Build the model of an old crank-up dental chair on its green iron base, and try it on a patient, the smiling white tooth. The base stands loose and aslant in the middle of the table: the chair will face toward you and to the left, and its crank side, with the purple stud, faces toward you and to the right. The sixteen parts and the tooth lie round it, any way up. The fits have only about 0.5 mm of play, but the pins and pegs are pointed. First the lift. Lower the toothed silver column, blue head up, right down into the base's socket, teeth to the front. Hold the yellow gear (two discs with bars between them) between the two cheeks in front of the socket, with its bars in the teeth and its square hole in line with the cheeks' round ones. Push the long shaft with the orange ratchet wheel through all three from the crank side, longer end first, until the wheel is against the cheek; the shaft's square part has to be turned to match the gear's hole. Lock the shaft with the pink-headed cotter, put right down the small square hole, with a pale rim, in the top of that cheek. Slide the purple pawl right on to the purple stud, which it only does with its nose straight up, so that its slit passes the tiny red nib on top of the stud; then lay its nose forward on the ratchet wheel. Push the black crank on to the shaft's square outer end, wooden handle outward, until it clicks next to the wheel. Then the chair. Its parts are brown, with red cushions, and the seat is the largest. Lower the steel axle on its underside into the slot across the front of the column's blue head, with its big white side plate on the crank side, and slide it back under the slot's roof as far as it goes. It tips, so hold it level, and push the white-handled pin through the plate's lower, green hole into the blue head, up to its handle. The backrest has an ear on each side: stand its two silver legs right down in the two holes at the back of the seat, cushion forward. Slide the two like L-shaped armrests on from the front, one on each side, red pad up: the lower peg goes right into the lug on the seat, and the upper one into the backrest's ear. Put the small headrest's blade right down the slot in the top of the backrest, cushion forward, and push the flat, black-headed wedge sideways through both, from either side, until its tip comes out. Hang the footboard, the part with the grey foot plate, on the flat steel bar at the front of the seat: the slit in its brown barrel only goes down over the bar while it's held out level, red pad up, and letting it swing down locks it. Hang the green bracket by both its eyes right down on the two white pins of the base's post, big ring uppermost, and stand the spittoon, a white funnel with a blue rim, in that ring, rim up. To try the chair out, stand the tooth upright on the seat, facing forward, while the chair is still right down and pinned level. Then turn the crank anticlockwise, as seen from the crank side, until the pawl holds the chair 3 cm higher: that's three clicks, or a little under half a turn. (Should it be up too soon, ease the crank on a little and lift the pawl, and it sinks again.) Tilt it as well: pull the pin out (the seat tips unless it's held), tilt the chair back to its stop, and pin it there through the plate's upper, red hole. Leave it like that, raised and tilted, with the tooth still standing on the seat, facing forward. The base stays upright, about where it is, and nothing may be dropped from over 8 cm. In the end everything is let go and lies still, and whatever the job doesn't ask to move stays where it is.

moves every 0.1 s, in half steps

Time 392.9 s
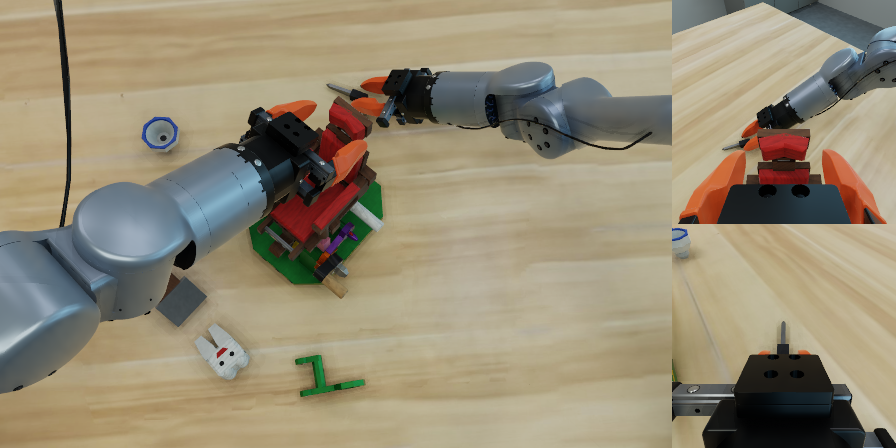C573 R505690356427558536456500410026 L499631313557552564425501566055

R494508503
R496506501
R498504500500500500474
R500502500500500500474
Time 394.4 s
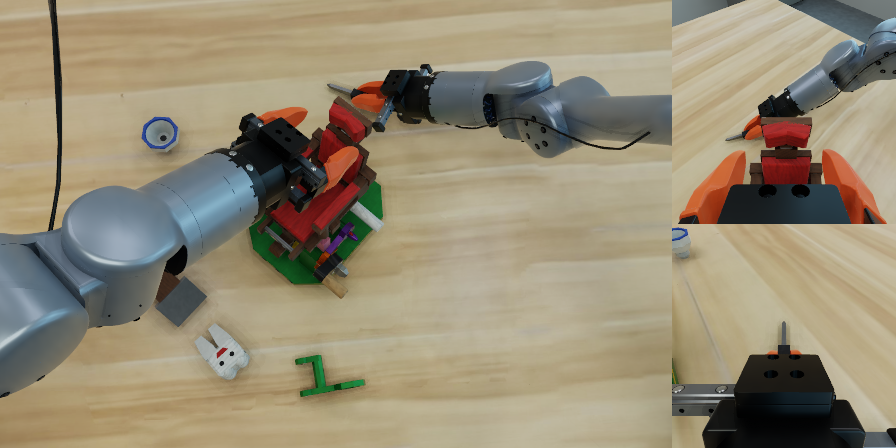C573 R505689355427559535456500410012 L496631311555554563425501566055

R500462500 L477492491498498504500
R501464496 L473502489498496504500
R501464494 L473498493498496502500
R503466492 L473502491496498503500
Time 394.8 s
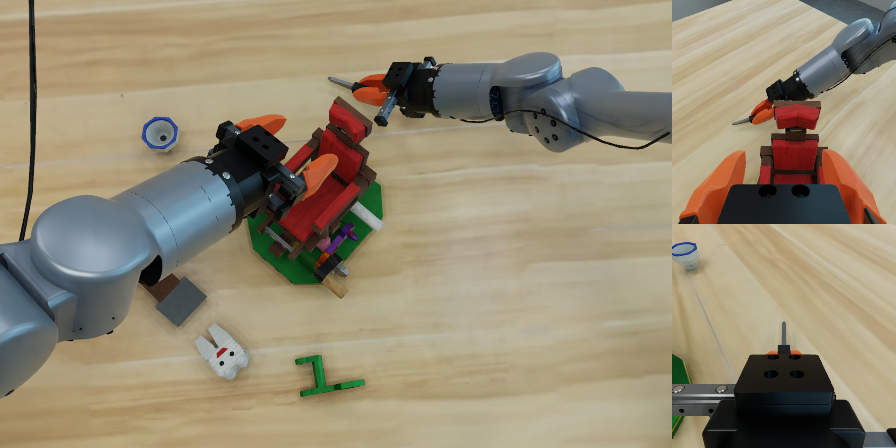C573 R505683354427559535456500410012 L491631309553557563423500564055

R503464494 L473502491498498504500
R501470494 L479502491
R503472490502502500490 L477504491498498504500
R506474485 L473504491496496503500
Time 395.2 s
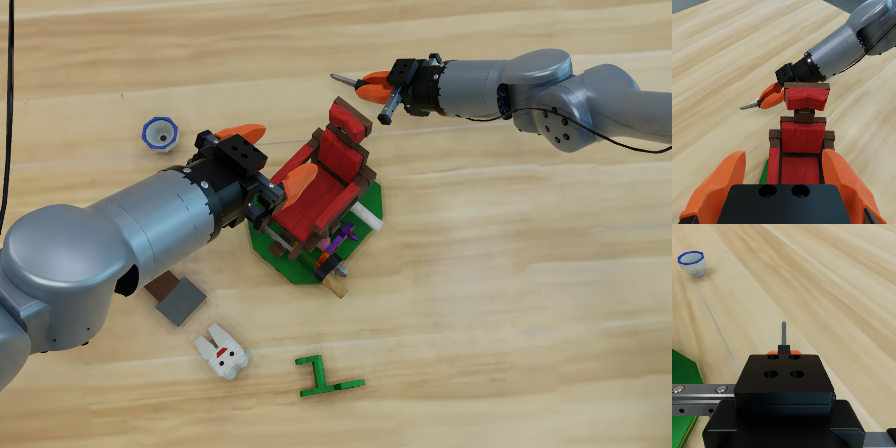C573 R506679352427559536456500410012 L486631307551559563422500563055

R504470484502504502490 L471502492
R504470484 L471504492498498502500
R504470482 L473504491496498503500
R506468485500504502490 L473506491496496503500
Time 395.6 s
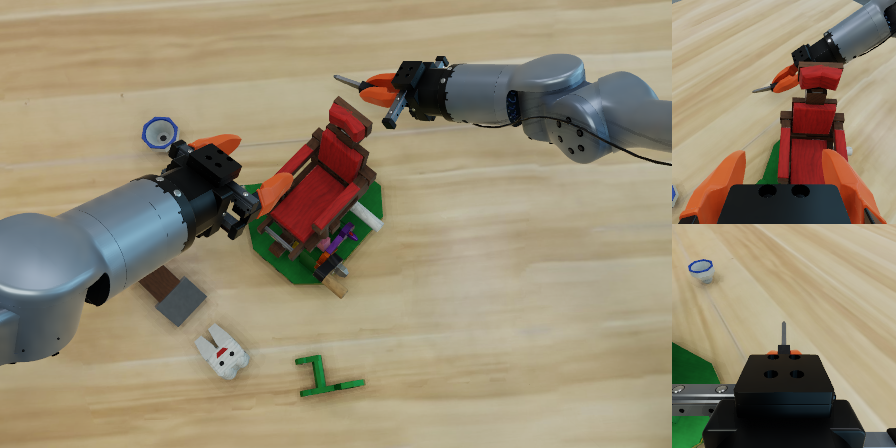C573 R507674349428558538454500411012 L481632305548562562421500561055

R506470485 L475502493
R502478488 L481504494
R503480488502502502490 L483502494498498502500
R506478483 L481504494
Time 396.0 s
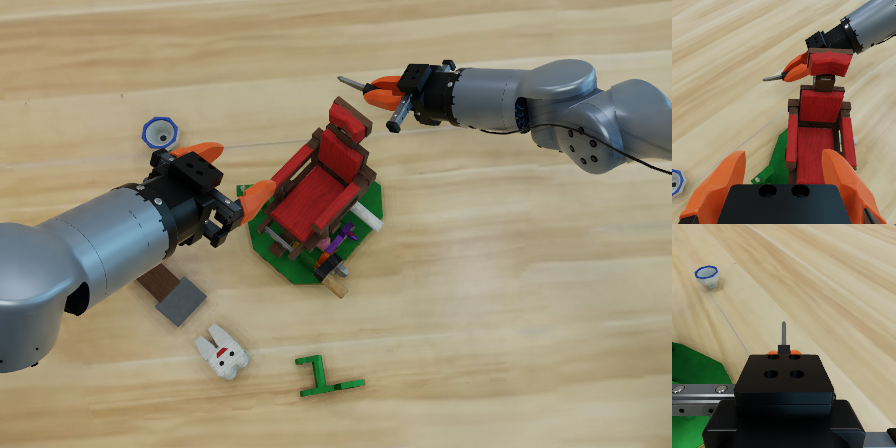C573 R509670346428558539452499412012 L476633303547563562420500560055

R506472481502504502490 L478502495498498502500
R506472481 L479504493496498503500
R505474478502504502490 L481502494496496501500
R506472481 L481500494
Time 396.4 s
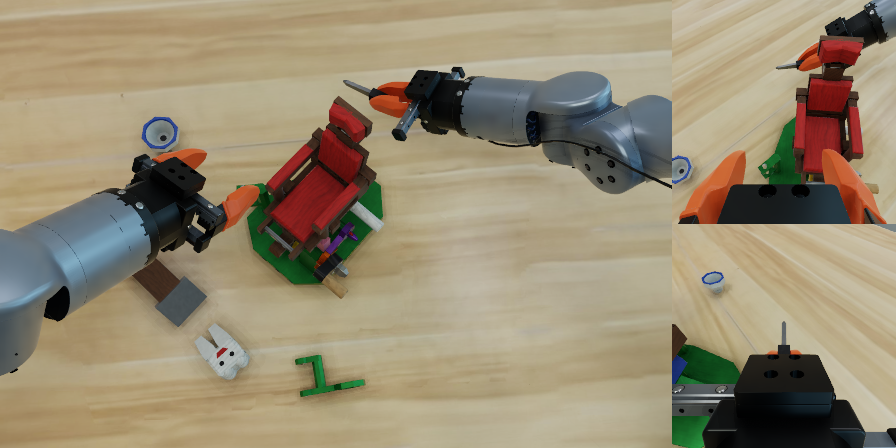C573 R510666342429557541449499414012 L472634302545565561419500558055

R505472478500502500490 L477504493498498502500
R503480488 L484502496
R504482486502502502490 L490502497
R506480481 L490502497498498502500
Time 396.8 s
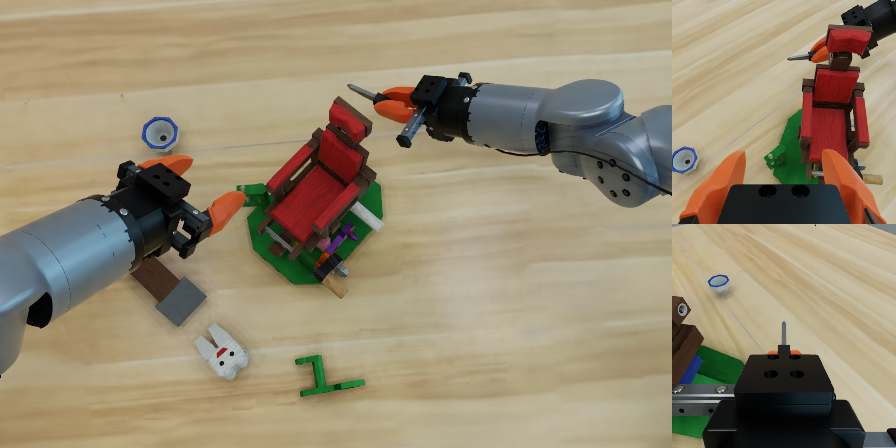C573 R511663338429557542448499415012 L469634300543566561418500558055

R505474476502504502490 L488502497
R507474479 L490500497
R505476476502502502490 L488502497
R507476479 L488500497498498502500
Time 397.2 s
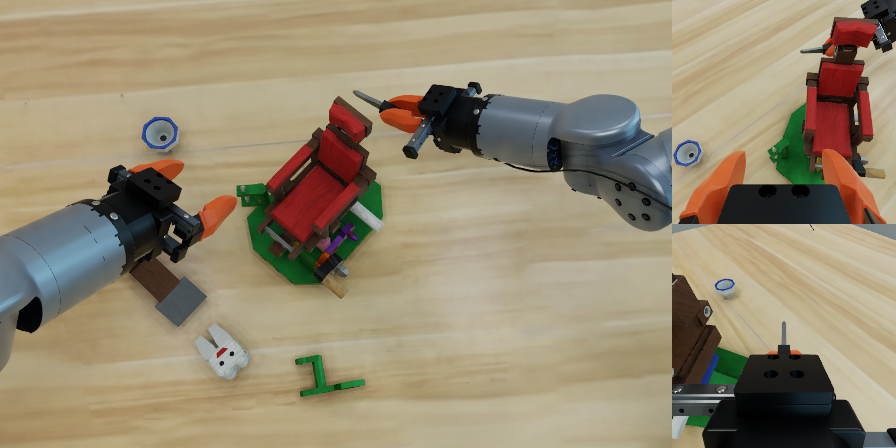C573 R513660334430556544446498416012 L467635299542567561418500557055

R507476479502504502490 L488500497
R504482486 L494498499
R502482484
R506478481500502500490
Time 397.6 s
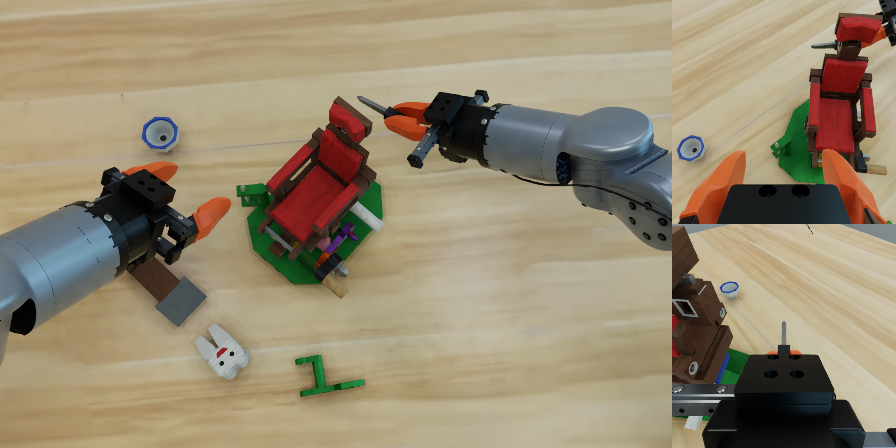C573 R514657330430556545444498417012 L466635299541568561417500556055

R507476477500504502490
R505476476
R505478476502502502490
R507478477502504502490
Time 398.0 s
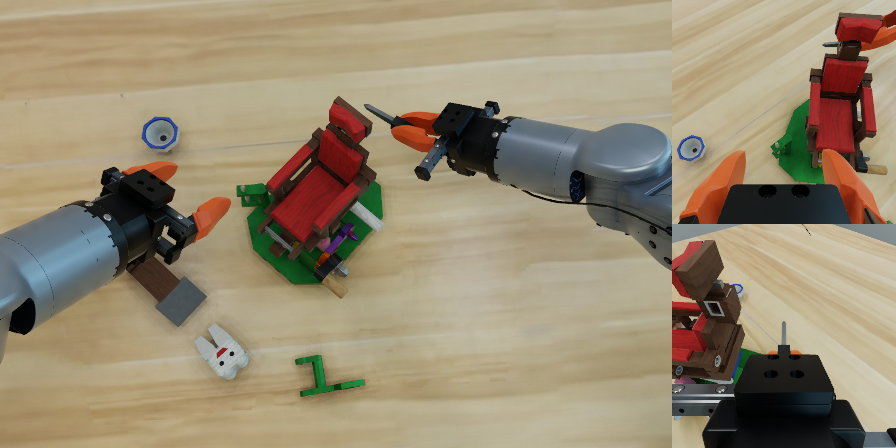C573 R516653325431555547442497418012 L466635299542568561417500556055

R505476476
R502480484
R504482484502502502490
R507482479502504502490
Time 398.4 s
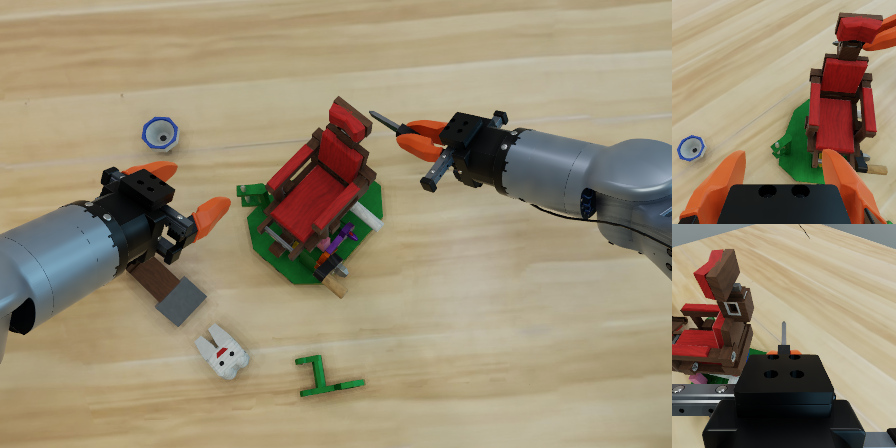C573 R517651322431554548441497419012 L466635299542568561417500556055

R505478474502504502490
R503478474
R503478476502504502490
R505478476
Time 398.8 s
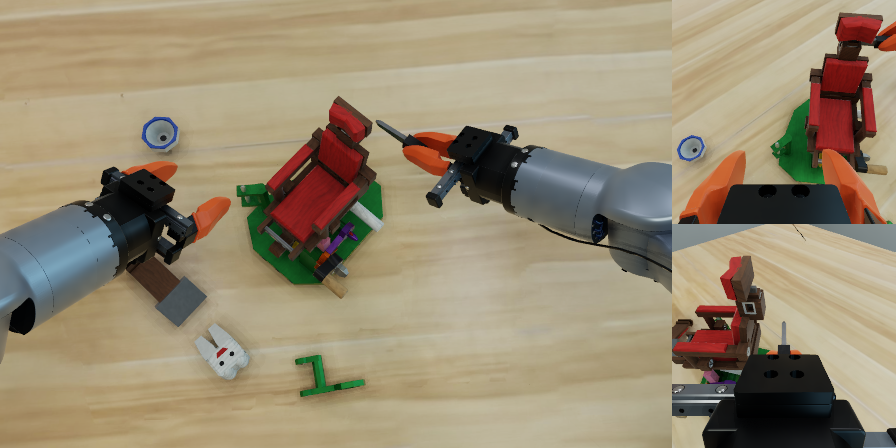C573 R518647317433554551438497421012 L466635299542568561417500556055

R503478474504502502490
R502484482
R500486484502502500490
R500484484
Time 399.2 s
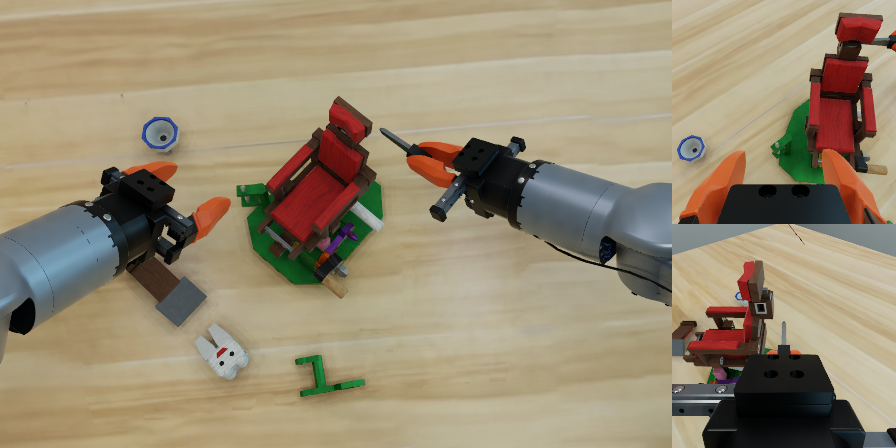C573 R519645313433553553437498422012 L466635299542568561417500556055

R497484479502502502490
R498486482
R498486484502502502490
R500486486
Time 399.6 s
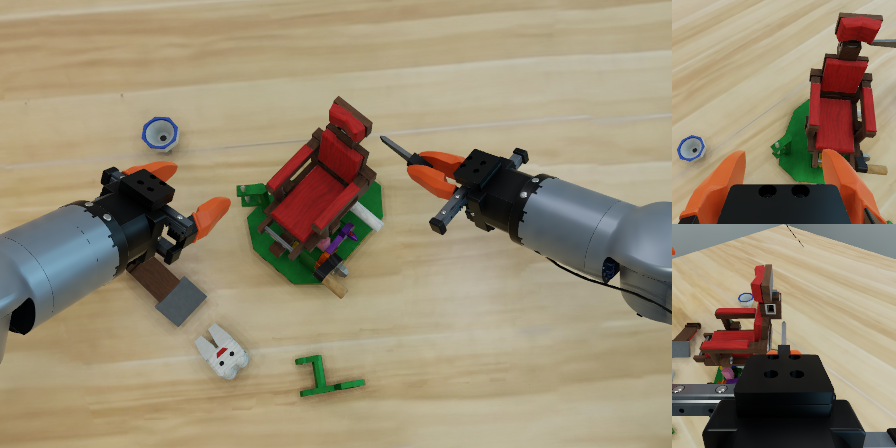C573 R519643310434552554435498424012 L466635299542568561417500556055

R498488486502502502490
R500488488
R499488490502502502490
R499490492
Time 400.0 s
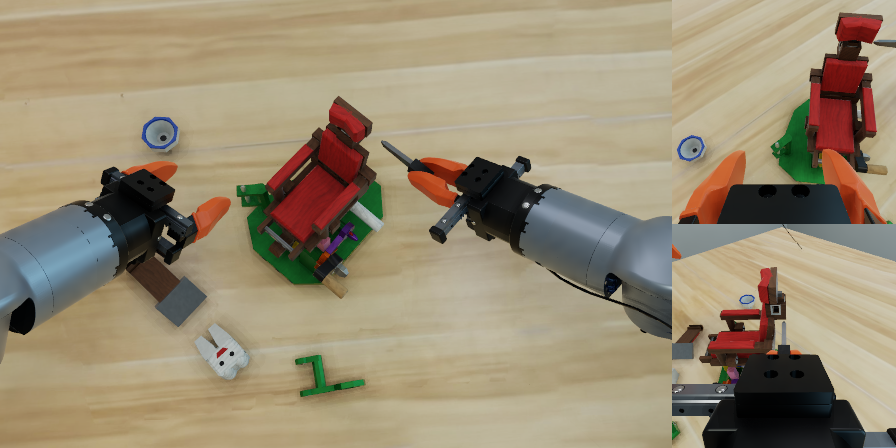C573 R519642308435551556434497425012 L466635299542568561417500556055

R499490492
R497492496
R494496501
R490498503
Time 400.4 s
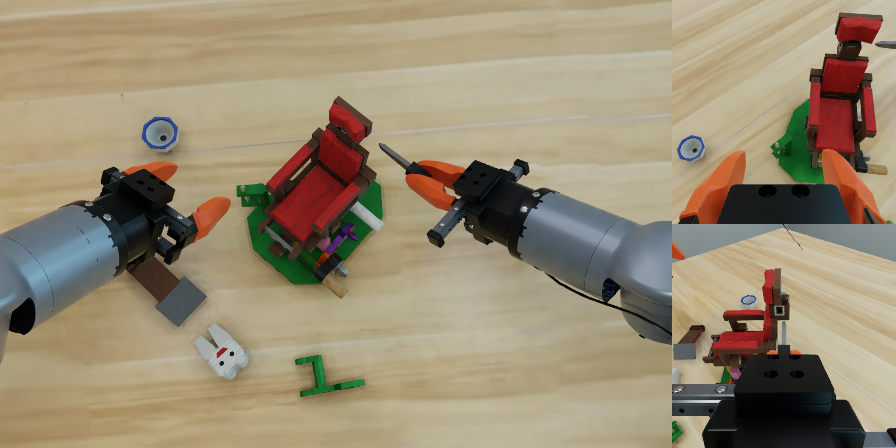C573 R518642307435551556434497425012 L466635299542568561417500556055

R490498503
R490498503
R489498505502500500490
R489498505
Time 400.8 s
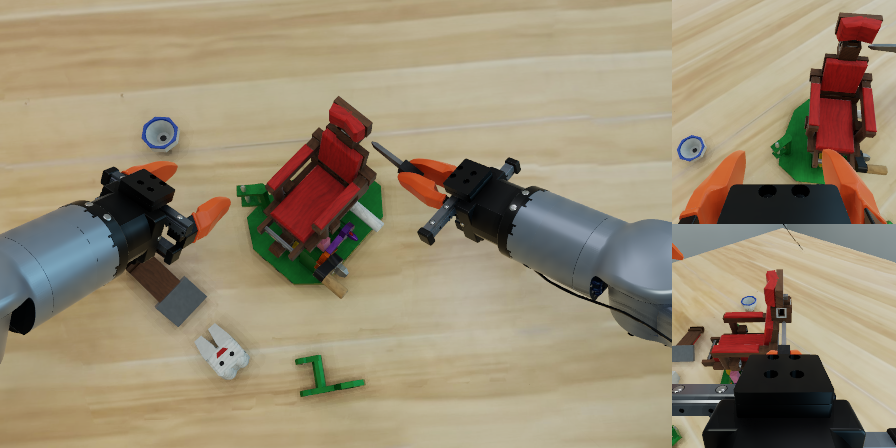C573 R516642308435551556434498425012 L466635299542568561417500556055

R490498503
R494496501
R498494502
R498494502
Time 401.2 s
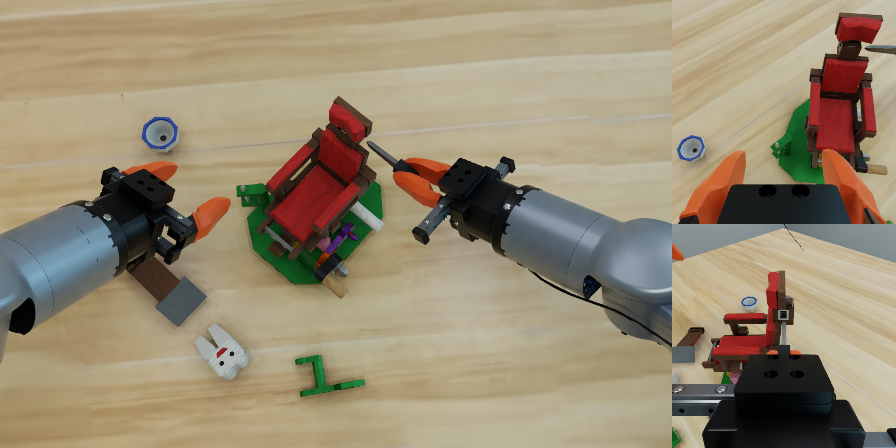C573 R515642308435551556434498425012 L466635299542568561417500556055

R500496500
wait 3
R498496502
R496496503499500504490
R491498505
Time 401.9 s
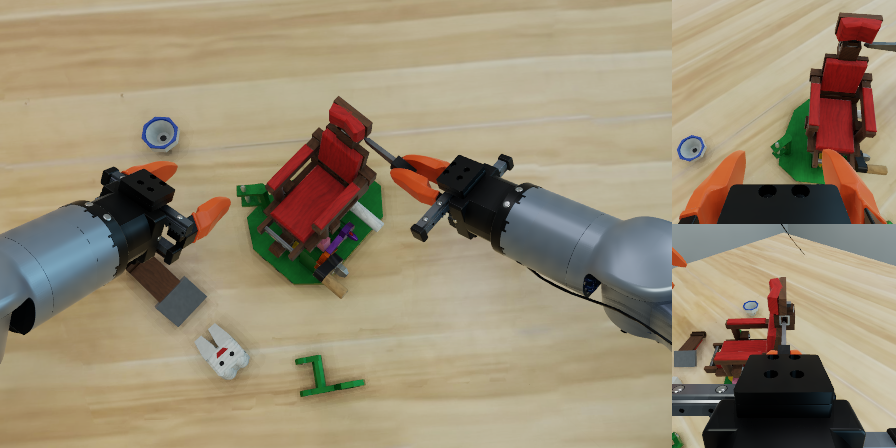C573 R514641308434550556434497425012 L466635299542568561417500556055

R493504507
R491502511
R491502511
R491504511
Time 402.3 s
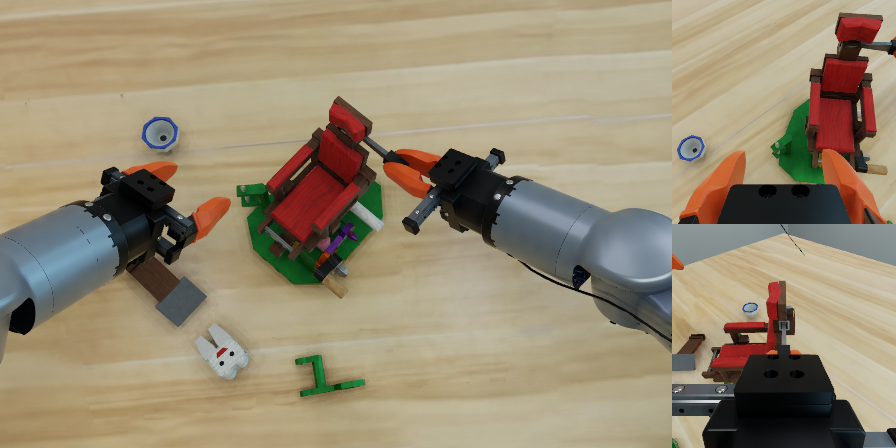C573 R512641310434550556434497425012 L466635299542568561417500556055

R491504509
R493502507
R493502507
R491502507
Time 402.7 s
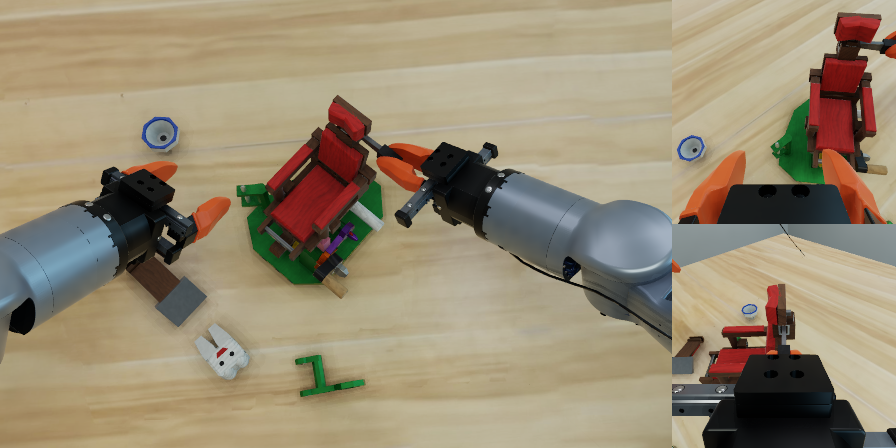C573 R511642312434550556434497425012 L466635299542568561417500556055

R491502507
R491502505
R493502505
R493502507
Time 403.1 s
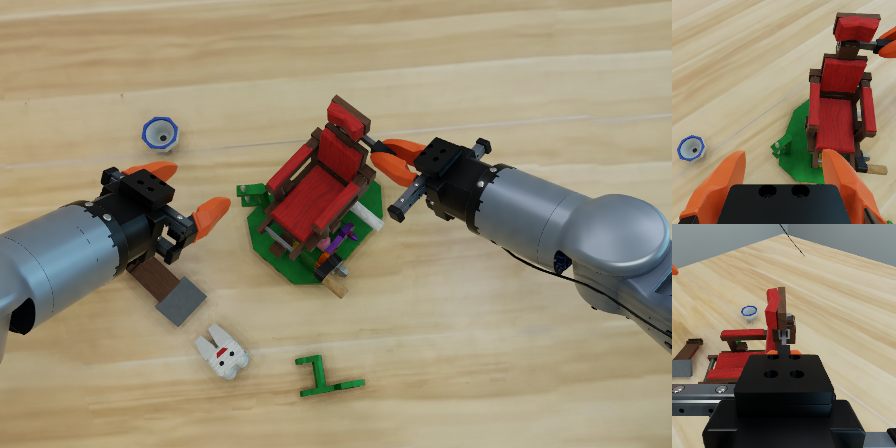C573 R509642313434550556434497425012 L466635299542568561417500556055

R493502507
R493502507
R495502505
R493502505
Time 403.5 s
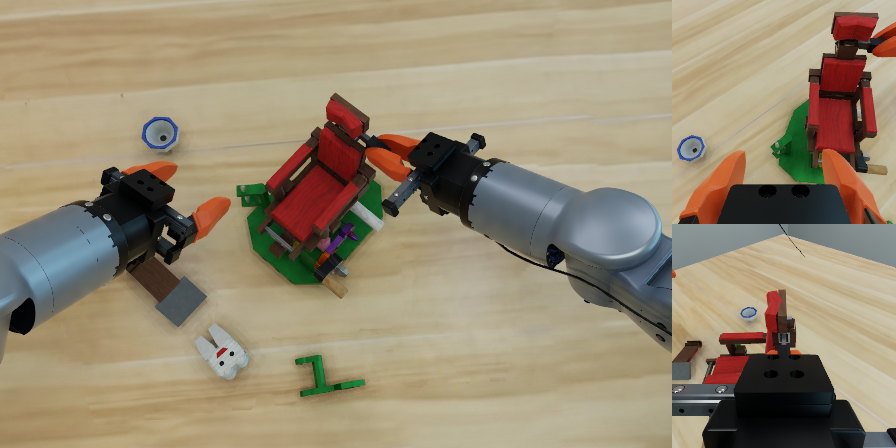C573 R508642314434550556434497425012 L466635299542568561417500556055

R493502505
R493502505
R493502505
R496502503
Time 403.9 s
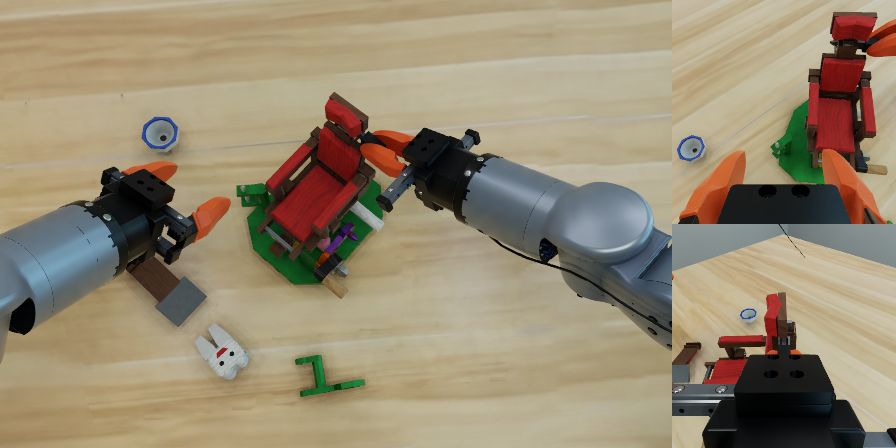C573 R507642315434550556434497425012 L466635299542568561417500556055

hold
hold
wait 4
R500500500500500500514
R500500502500500500513
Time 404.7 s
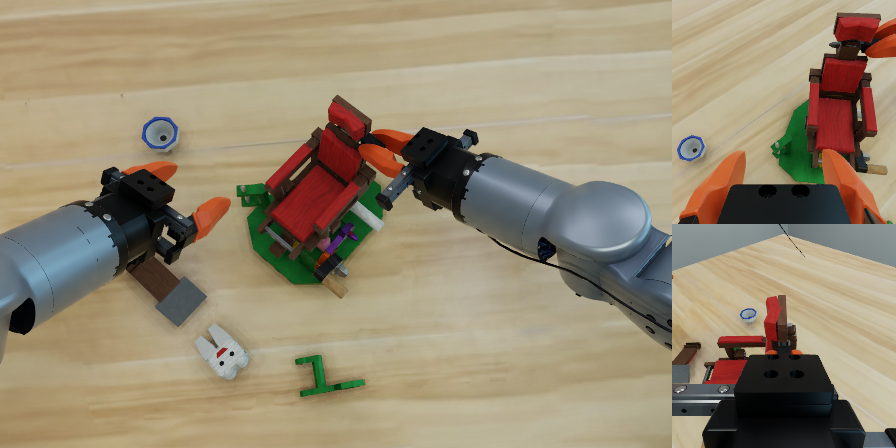C573 R506642315434550556434497425018 L466635299542568561417500556055

R509494495500500500510 L490500497498498502500
R516490486 L483500494
R520484484 L481496494498496502500
R518482486 L477502489
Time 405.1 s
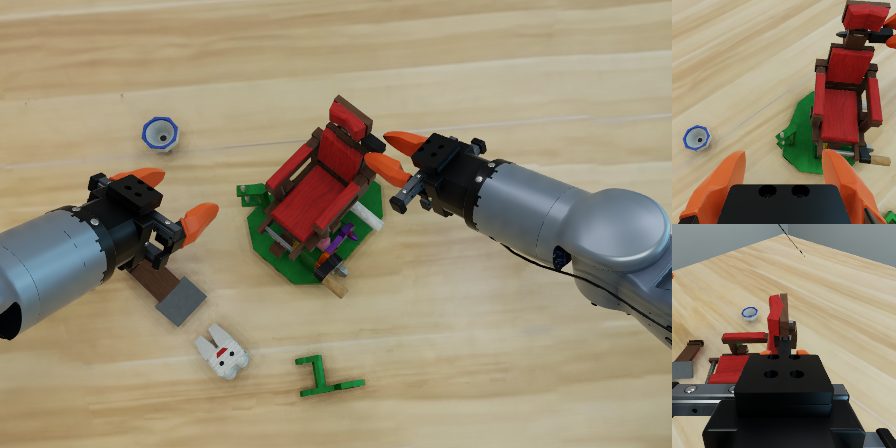C573 R509640313434550556434497425024 L463635297539570560416500555055

R516482486 L475500491498496502500
R516482486 L473502491496496501500
R516482484 L473500491498496502500
R511486489 L483500494
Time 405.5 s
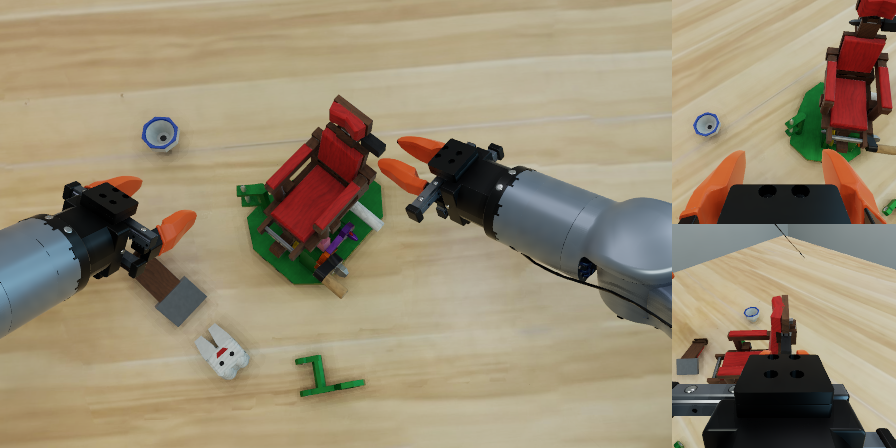C573 R512637310434550556434497425024 L458635295537571560415500553055

R498490486500500498540 L485500494498496502500
R488490480499500496540 L483502492
R483484476499498496531 L483498494498496502500
R483484476499498496512 L481502494
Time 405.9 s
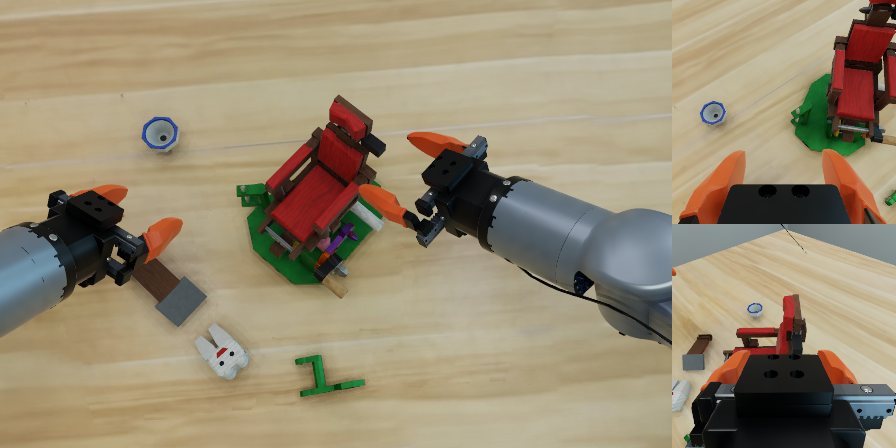C573 R510635306436553555434498425067 L454636294535573559414500551055

R483484478499498496500 L482500496498498500500
R483486478499498496500 L481502492498496500500
R488488484 L487500494
R484494486498498498500 L492500497
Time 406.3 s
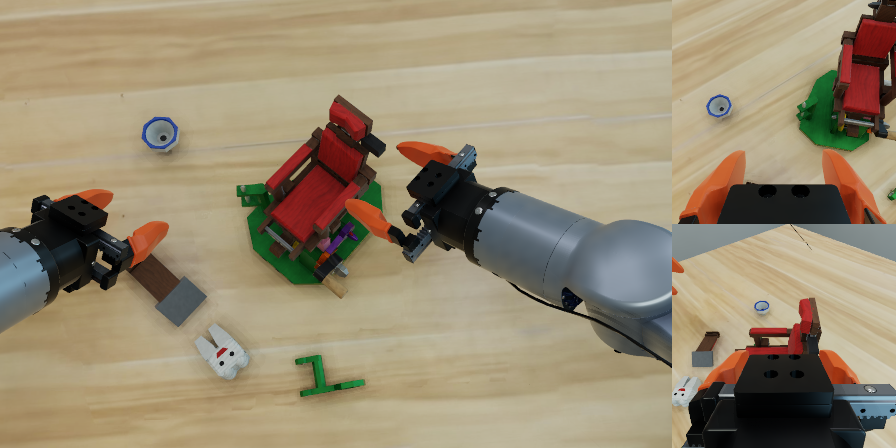C573 R507633302437556554434499424069 L451636293534573559413501549055

R480500485497500496500 L492502497498498502500
R474504483495500495500 L492502497
R474504483495498495500 L492498499
R474504485497498494500 L492498497
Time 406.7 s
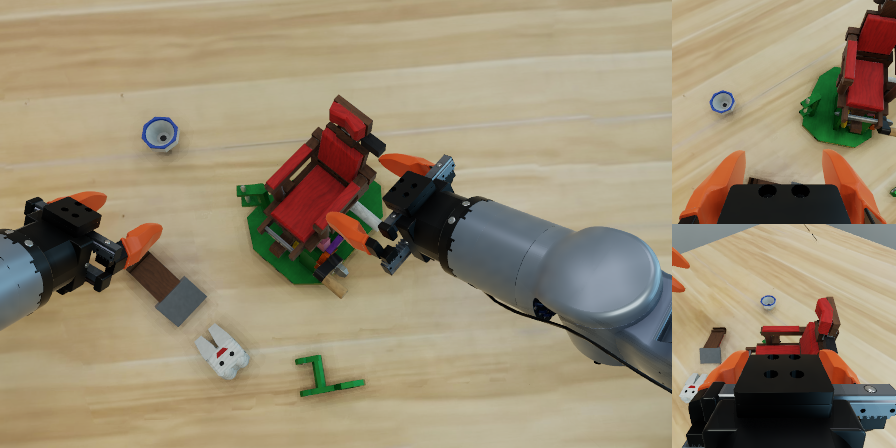C573 R503634299439560552434499425069 L450636292533574559413500549055

R474504485497500494500 L493500495498498500500
R474504483497498496500 L490502497
R478502485497498496500 L492500499
R479506487497500496500
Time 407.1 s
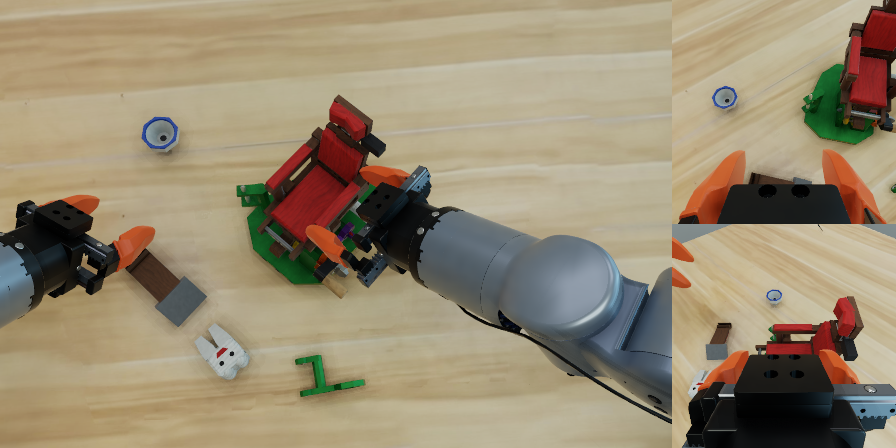C573 R498635296442564550434499424069 L448636291532575558412501548055

R475510487499498496500
R475514487497498496500
R475512487497500496500
R475510489499500494500
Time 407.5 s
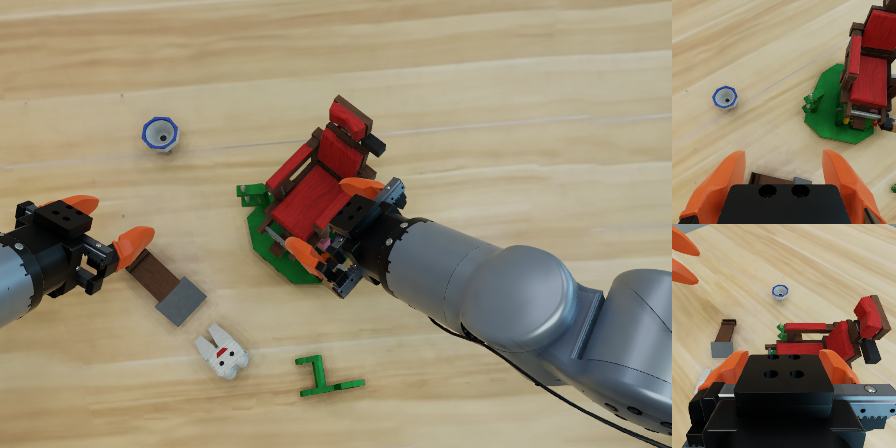C573 R493637294444567549435500424069 L448636291532575558412501548055

R473512487497498494500
R473512487497498496500
R479510489
R481514490499498496500
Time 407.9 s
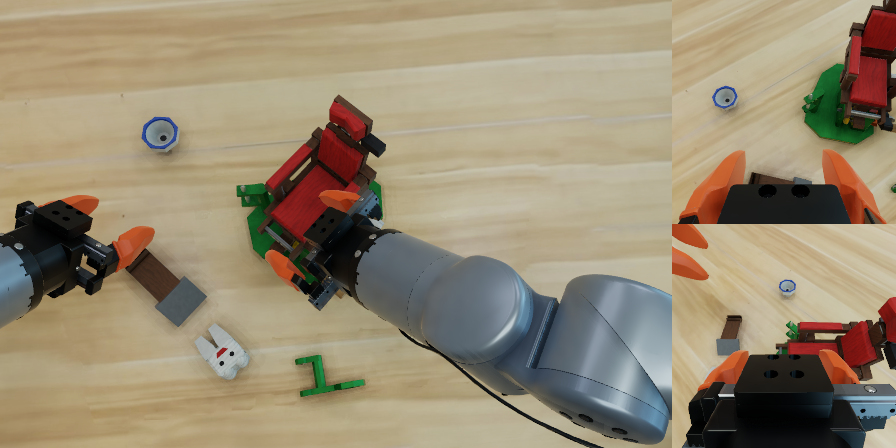C573 R489640291446570547435501424069 L448636291532575558412501548055

R479516491497498496500
R477516491497500496500
R477516489
R477516489497498496500
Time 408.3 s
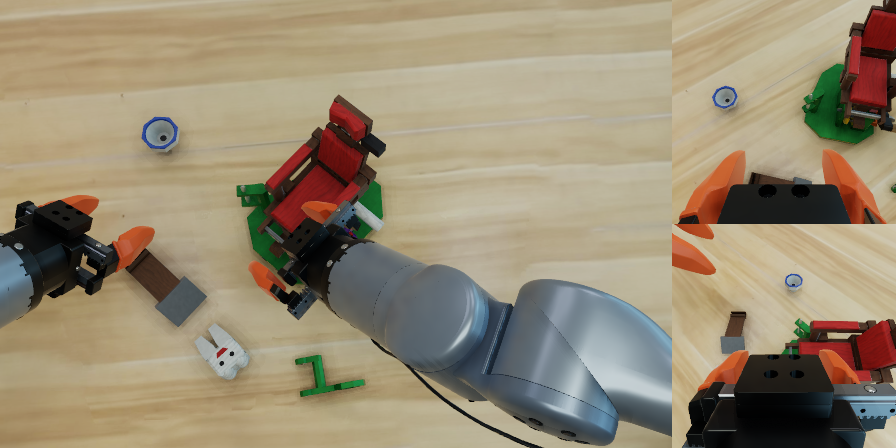C573 R484643289448572545436501424069 L448636291532575558412501548055

R477516489497498496500
R475516491496500498500
R481516490
R483516492499500496500
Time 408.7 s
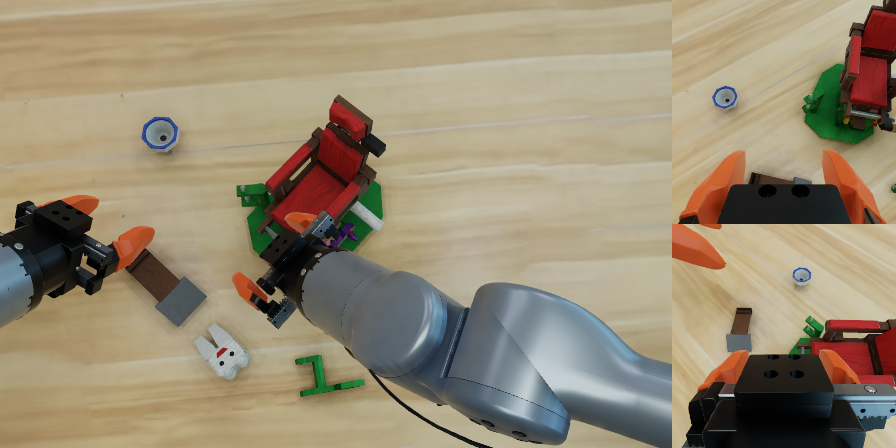C573 R480646288449574544436501423069 L448636291532575558412501548055

R479518491
R477520491497500496500
R479520491
R479520493496498498500
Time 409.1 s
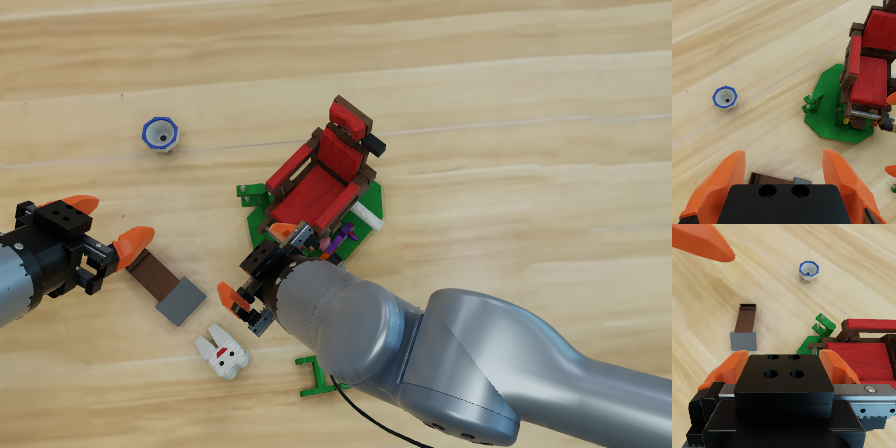C573 R476650286451577542436501423069 L448636291532575558412501548055

R479520491497498496500
R479520493
R481516494498500498500
R483518494496500498500
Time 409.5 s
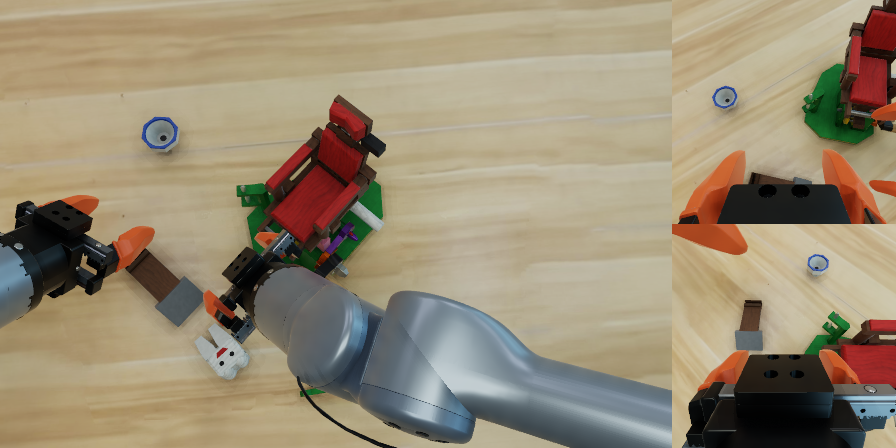C573 R472654285453579540436501423069 L448636291532575558412501548055

R483520494497500496500
R483522492
R481522492496500498500
R481522494
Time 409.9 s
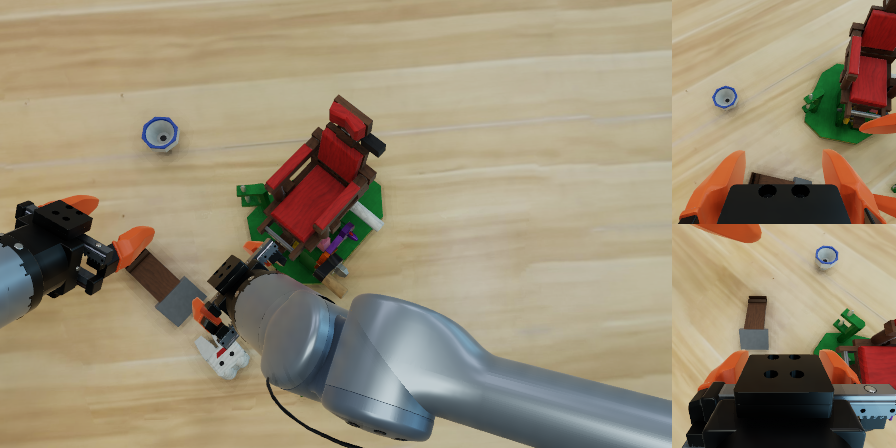C573 R468658283455581539436501423069 L448636291532575558412501548055

R481522494497500496500
R481522494
R481518494498500498500
R483520494496502498500
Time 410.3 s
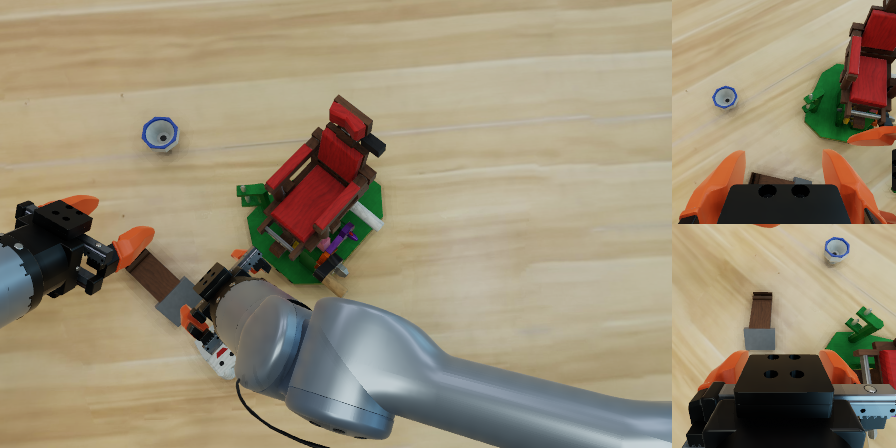C573 R465662282457582537435501424069 L448636291532575558412501548055

R482522496
R484524496496500498500
R483522494
R482524496496500498500
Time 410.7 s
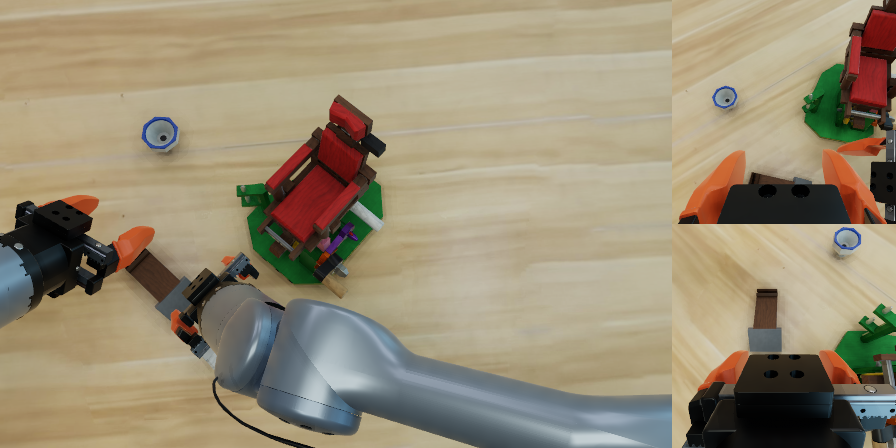C573 R461667281459584536435500424069 L448636291532575558412501548055

R483524494497500496500
R482524496497502496500
R483520494
R486522498
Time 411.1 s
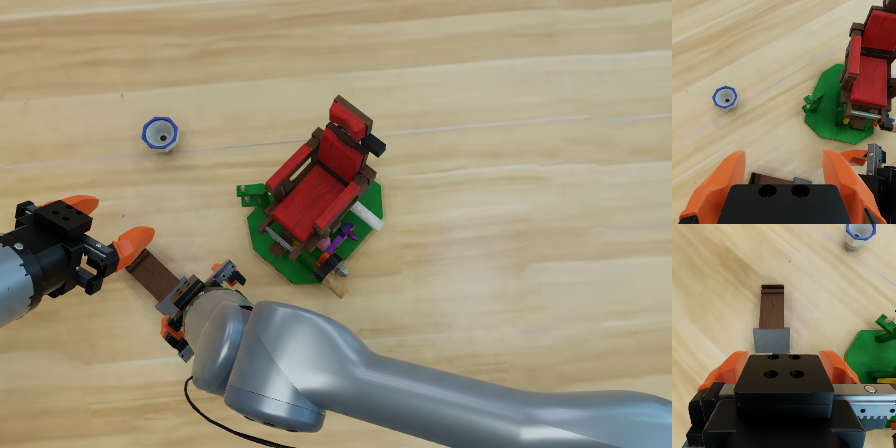C573 R458671280461586534434500425069 L448636291532575558412501548055

R488522498
R488520498
R488518498
R488516498
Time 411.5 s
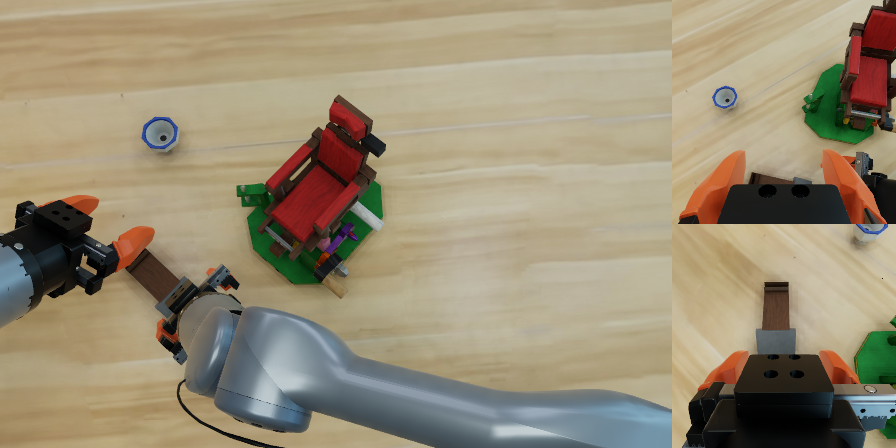C573 R456675280461586534434501425069 L448636291532575558412501548055

R490514499498500498500
R490512499
R492514499
R494512497
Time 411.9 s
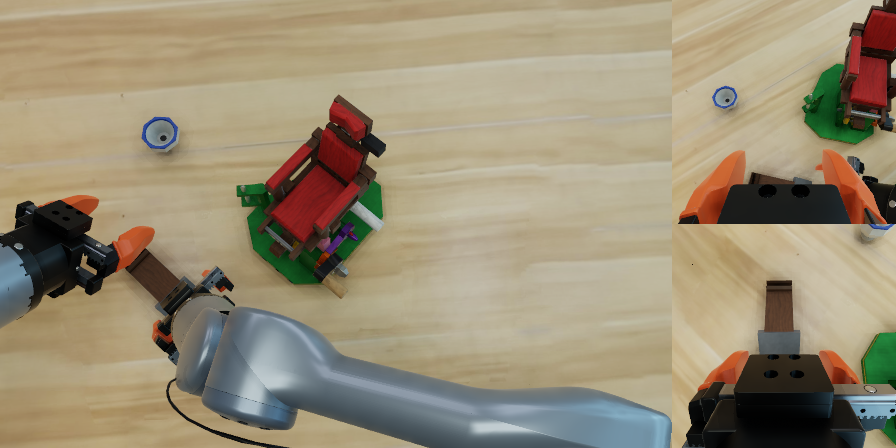C573 R454678280462586534434501425069 L448636291532575558412501548055

R494510497
R494508499
R494506501
R494508501
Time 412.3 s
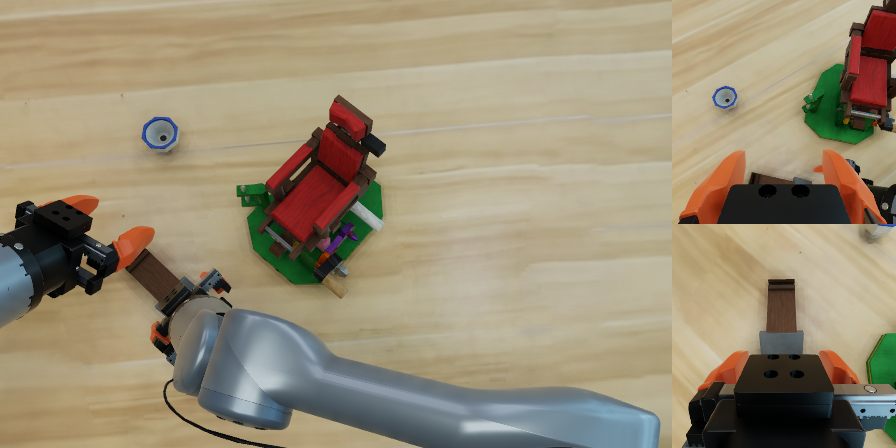C573 R453680280462586534434501425069 L448636291532575558412501548055

R496508499
R496508499
R496510499
R496510501
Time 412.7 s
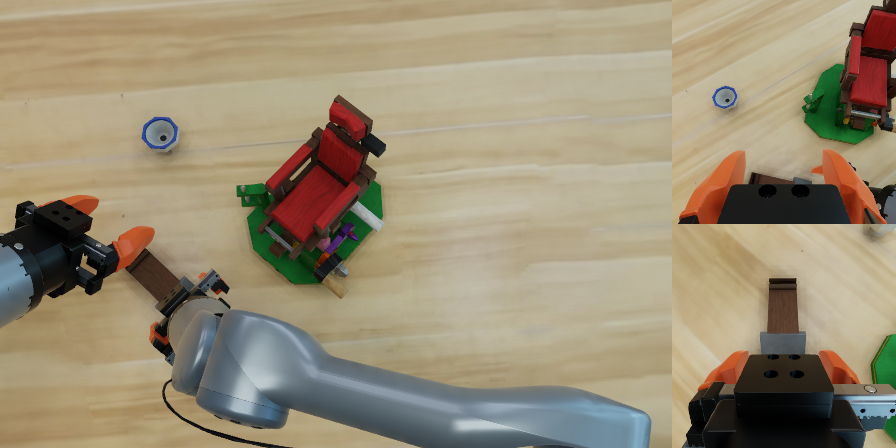C573 R452681280462586534434501425069 L448636291532575558412501548055

R496510501
R496510501
R496508501
R498506502
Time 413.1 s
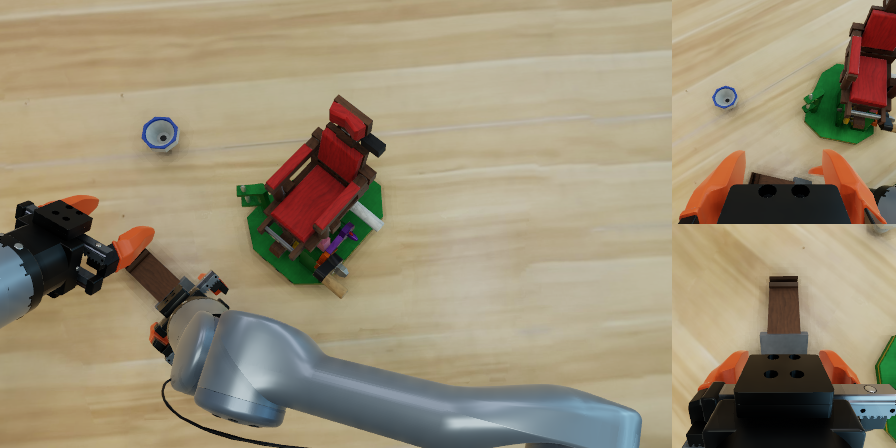C573 R452683280462586534434501425069 L448636291532575558412501548055

R498504502
hold
hold
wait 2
R498506502
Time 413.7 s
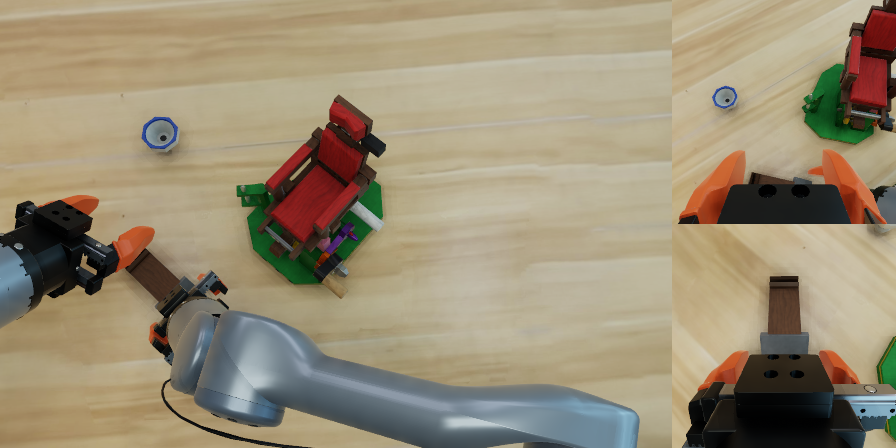C573 R451684280462586534434501425069 L448636291532575558412501548055

R498512504
R499514504
R501514504
R501508504
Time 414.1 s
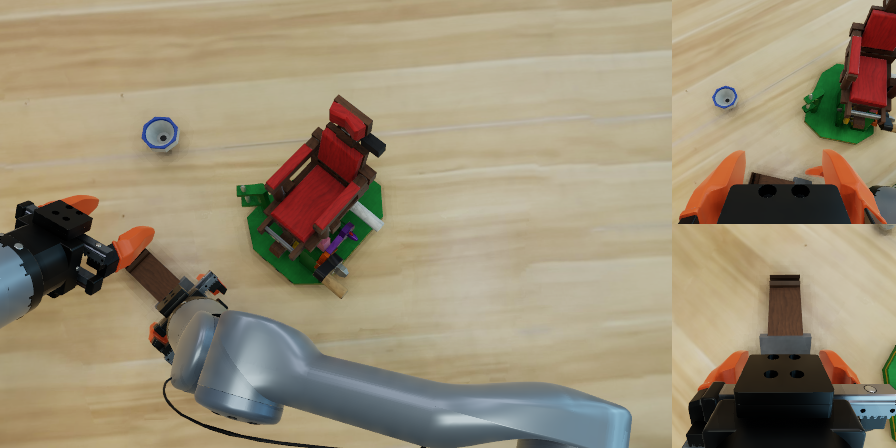C573 R451686280462586534434500425069 L448636291532575558412501548055

R501508504
R499510504
R499510504
R499510504
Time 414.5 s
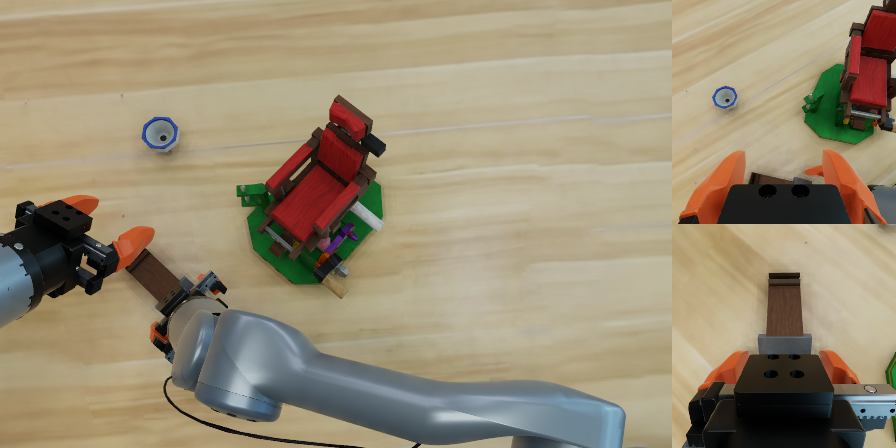C573 R451687281462586534434500425069 L448636291532575558412501548055

R499510504
R499508504
R499508504
R499510504
